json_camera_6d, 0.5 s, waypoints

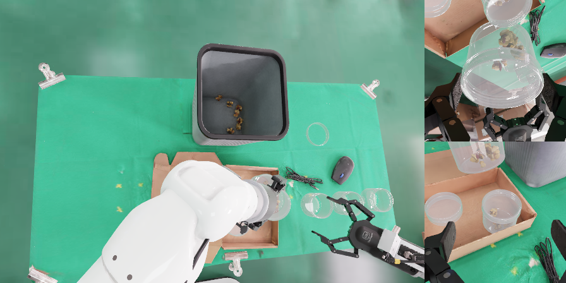R 290 196 729, -85 -39 36, 47 -86 18, 97. L 153 155 670, 38 22 90, 51 -86 -1, 83. Camera 850, 21 -17 -96
{"right": {"position": [0.290, 0.196, 0.729], "rotation": [-0.238, -0.319, -0.918, 0.471, -0.864, 0.178], "gripper": 0.097}, "left": {"position": [0.153, 0.155, 0.670], "rotation": [-0.768, -0.461, 0.444, 0.512, -0.859, -0.007], "gripper": 0.083}}

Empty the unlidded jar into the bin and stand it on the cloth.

{"right": {"position": [0.252, 0.172, 0.689], "rotation": [-0.369, -0.151, -0.917, 0.183, -0.979, 0.088], "gripper": 0.097}, "left": {"position": [0.162, 0.159, 0.663], "rotation": [-0.721, -0.513, 0.466, 0.571, -0.821, -0.019], "gripper": 0.066}}
